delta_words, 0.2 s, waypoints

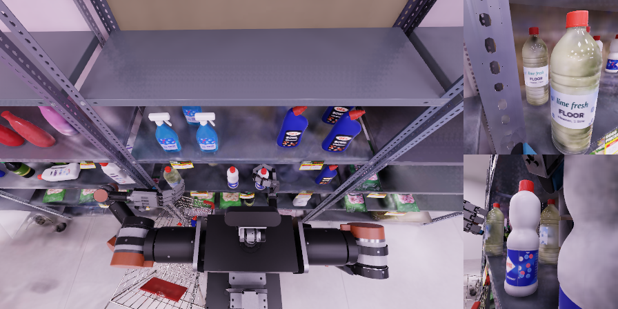R 92 1069 504, -99 -7 14, -8 -51 -86, 1, tips -99 -76 128, -80 -82 111, -55 -96 105, -31 -113 103. L -424 1096 438, 4 35 94, 94 -33 8, 144, tips -104 36 147, -156 203 128, -127 221 126, -95 234 127. Camera 1227, -2 86 50, 100 2 0

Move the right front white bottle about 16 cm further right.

R up 4 close 1t500500499i500500500m500500500r500500501 L close 1i500500500
